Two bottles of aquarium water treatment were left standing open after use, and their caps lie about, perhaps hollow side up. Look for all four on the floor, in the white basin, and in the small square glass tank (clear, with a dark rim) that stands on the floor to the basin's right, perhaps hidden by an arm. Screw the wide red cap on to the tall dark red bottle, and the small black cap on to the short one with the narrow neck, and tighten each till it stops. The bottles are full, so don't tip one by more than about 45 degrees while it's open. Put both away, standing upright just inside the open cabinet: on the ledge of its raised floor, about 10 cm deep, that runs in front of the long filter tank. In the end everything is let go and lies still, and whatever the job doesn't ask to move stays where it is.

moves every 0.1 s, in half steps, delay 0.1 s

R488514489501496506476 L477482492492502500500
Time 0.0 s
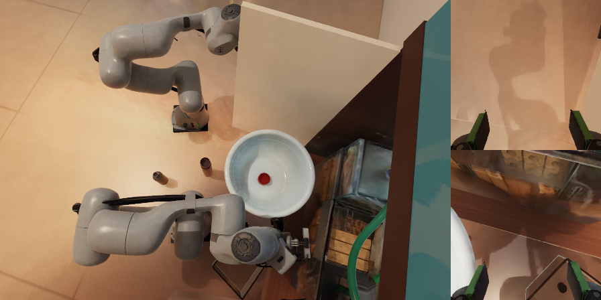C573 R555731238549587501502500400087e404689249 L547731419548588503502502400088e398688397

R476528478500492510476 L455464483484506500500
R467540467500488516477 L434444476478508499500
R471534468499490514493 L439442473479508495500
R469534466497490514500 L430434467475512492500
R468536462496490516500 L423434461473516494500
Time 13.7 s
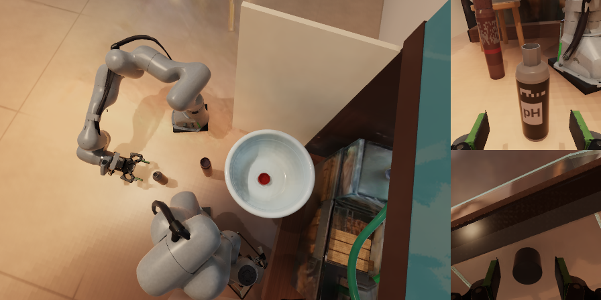C573 R518826208498600501539502408063e472663232 L401801315595513472471503404088e382742432

L486504499491506494500
L484502500495504497500
L483500502496504499500
L483500504496504499500
L484502506
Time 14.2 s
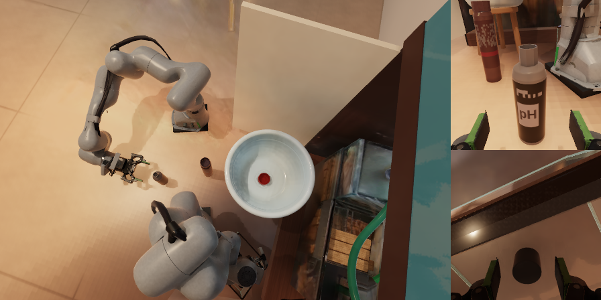C573 R518825208499600502538502408063e470663232 L401801313595509470470501405088e382742431

L490502508
L494502507
L501500504
L503498503
L504498501
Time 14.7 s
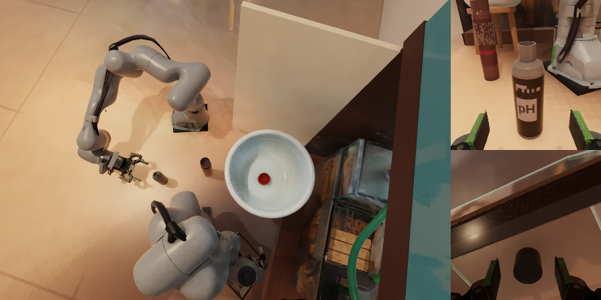C573 R518825208499600502538502408063e470663232 L399802314594509468468500405088e382740431

L503500503
hold
hold
hold
hold
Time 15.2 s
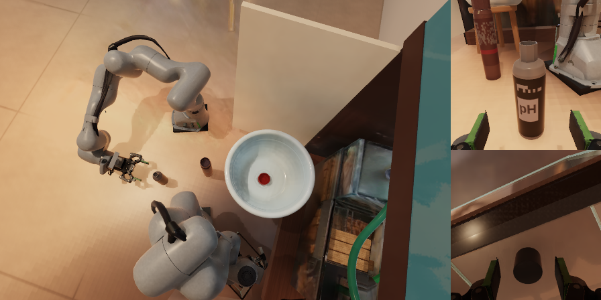C573 R518825208499600502538502408063e470663232 L399802314595510469469501405088e381739430

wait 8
L501498496
L503498497
R500502498498500501460 L530500487
R500502498498500501460 L557502477
R500502498498500501460 L576504467
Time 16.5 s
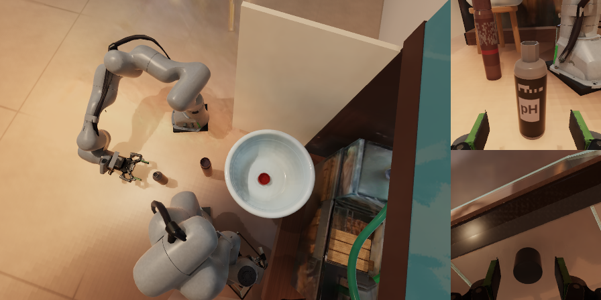C573 R518825208499600502538502408055e470663232 L400802314595509470469500405088e382739431

R499502498498498501460 L567504471
R499502498498498501468 L560506473
R496502499498500500469 L551506477e499488494
R497502497500500500469 L546508480e498486493
L541510483
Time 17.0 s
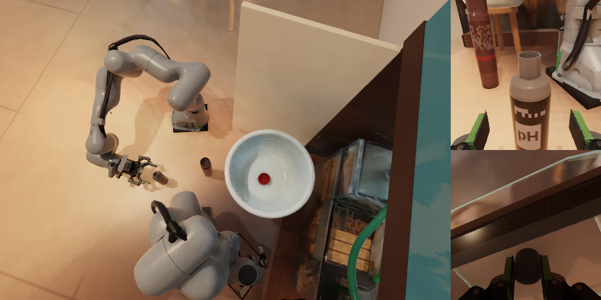C573 R518825208499600501539502408031e470663232 L411802310595508470470500405088e382739431

L536512486
L529514489
L527514490
L525516491
L525516491
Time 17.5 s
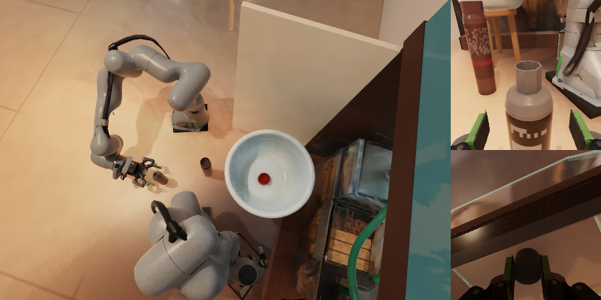C573 R518825208499600501539502408031e470663232 L417801308595507469469499405088e382739431

L525516491e496476483
L520516493e496476483
L514516495
L509516498
R501502504 L506516499
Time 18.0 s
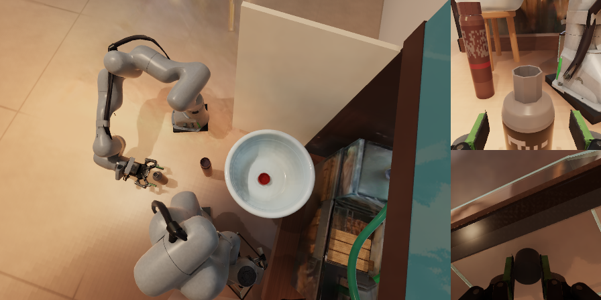C573 R518825207499600501538502408031e470663232 L419801307595506469469499405088e381739430

R501502504 L504516501503502505500
R501502504 L504516501505500505500
R501502504 L505514503505500505500
R501502504e497502495 L503510503
R501502504e497502495 L503506503
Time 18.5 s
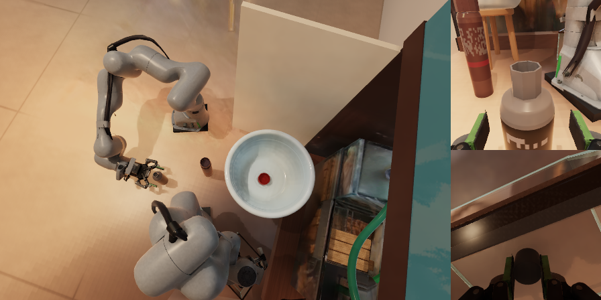C573 R518825207499600502538502408031e471663232 L420803307595507468468500405088e381738430

R501502504
R500500500 L500500500
R500500500500500500490 L500500500
R500498500
R500496502
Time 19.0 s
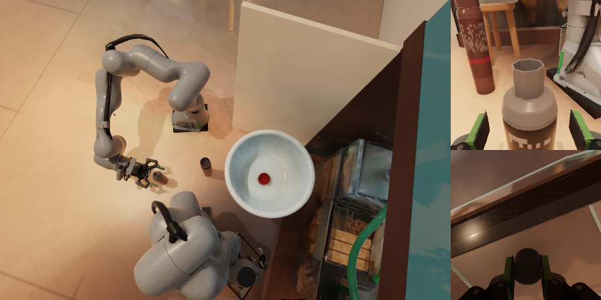C573 R518825207499600502538502408031e471663232 L420804307595510469469501405088e381735428

R500496502
R500496502 L501498496
R501496504 L501498496
R503496505 L501498496
R502496507 L501498496
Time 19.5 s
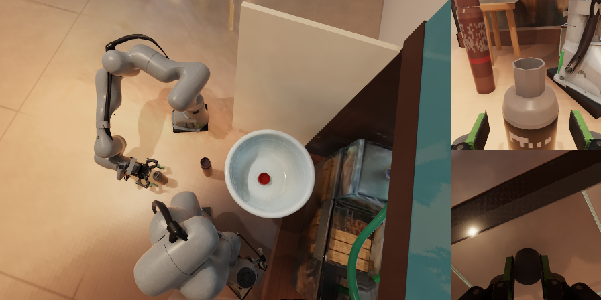C573 R518825207499600502538502407031e470663232 L420804307595510469469501405088e381735428

R502496507 L499498498
R502498507 L499498498
R502498507 L499498498
R505498505 L499498498
R505498505 L499498498
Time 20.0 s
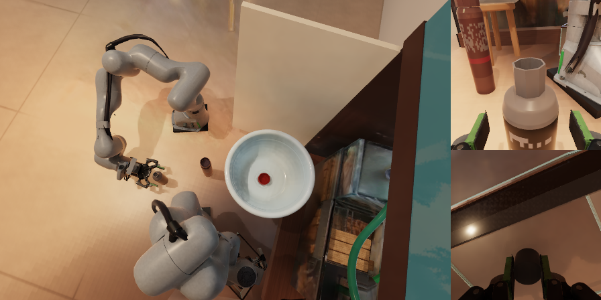C573 R518825207499600501539501408031e470663232 L420804307595510469469501405088e381735428

R505496505
R505496505
R505496505 L496498499
R505496503 L496498499
R503498503
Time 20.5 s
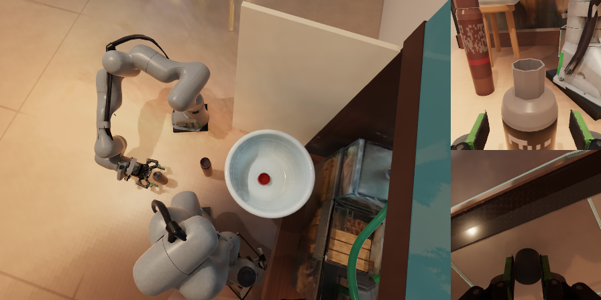C573 R518825207499600501538502408031e470663232 L421804307595509469469500405088e381736429

hold
hold
hold
hold
L498500500501498502460
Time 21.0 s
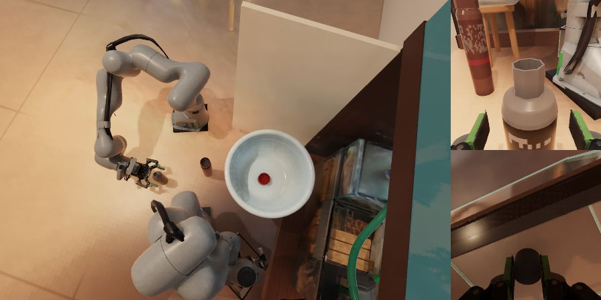C573 R518825207499600502538502408031e469663232 L420804307594509468468500405088e381736429

L500500500501498502460
L500502500502498500460
L500502502502498500460
L501504502502498500460
L501504502502498500460
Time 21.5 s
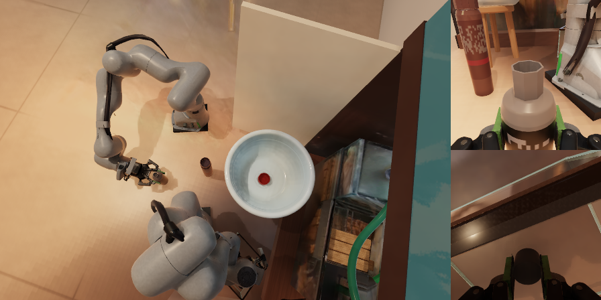C573 R518825207499600502538502408031e469663232 L420803307594509468468500405050e381736429

L501504502502498500460
L501504502502498500460
hold
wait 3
L501504502
L501504502
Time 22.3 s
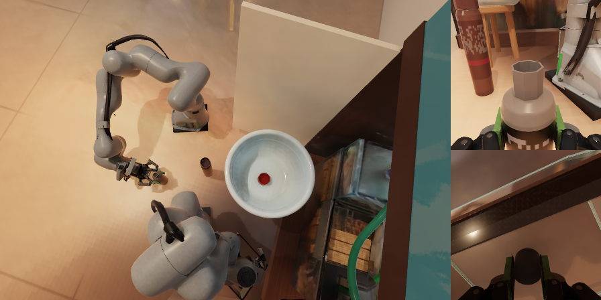C573 R518825207499600502538502407031e468663232 L420803307595509469469500405050e381736429

L501504502
L501504502
L501504502
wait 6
R504482507505500503490 L500478502
R507462514512500509490 L498454501
R507432506512500511490 L500432502
R512404493510502509490 L500410502
R520368493509502506490 L501376506
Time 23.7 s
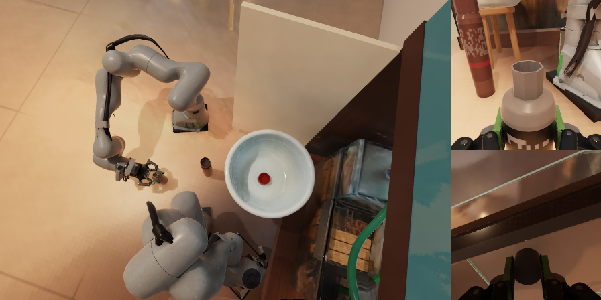C573 R516822209491599506540509409031e461664231 L420801306595509470470502405050e381735429

R521344497508498508490 L504350511498504501490
R526328512506492508490 L524336512498506500490e537420560
R528322527507488506490 L545332511498506500490e541418559
R526324539505482503490 L574340507
R522328546505478503490 L594348502
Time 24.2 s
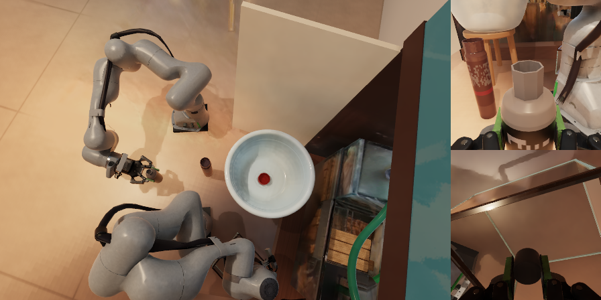C573 R519796211482598510545517412031e432671230 L420777306595511469469499405050e385729436

R520334554504474501490 L612358496499504496490
R521336560504472501490 L623366492499504494490
R520336564502470499490 L629374492501504494490
R517336566500470498490 L631378492501504494490
R514338569501470496490 L634384491503504497490
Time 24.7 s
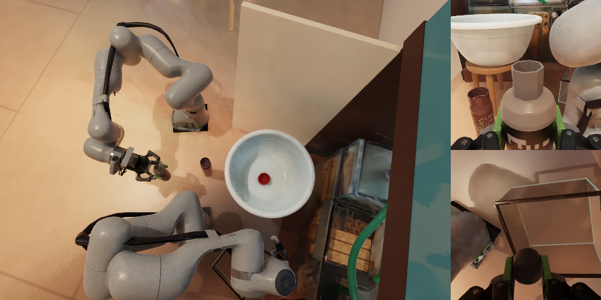C573 R523768221479597508560520422031e421678228 L437752304595509469469497405050e389722441

R512338571499470496490 L634388491503504497490
R509340574499470496490 L637394487503506497490e512468501
R507340576499470494490 L638400483503506495490e503474488
R506342578499470494490 L641404478503506495490
R504342579499470494490 L642402474504504493490
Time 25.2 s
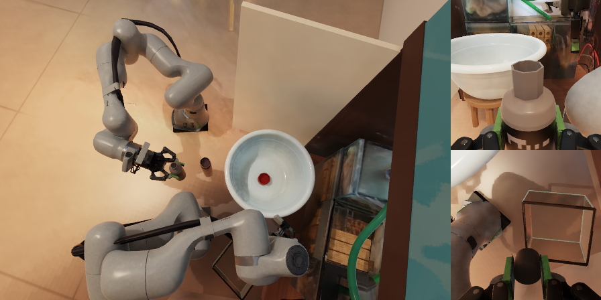C573 R526741234480598503575517436031e421679224 L459731300594512467467497406050e391717441

R503342581501470494490 L644404466502504490490
R503342583501470494490 L645406463502504490490
R505344583499470494490 L645412461504504491490
R508346586499470496490 L645418461504504491490
R510364580499474498490 L630434465506506493490
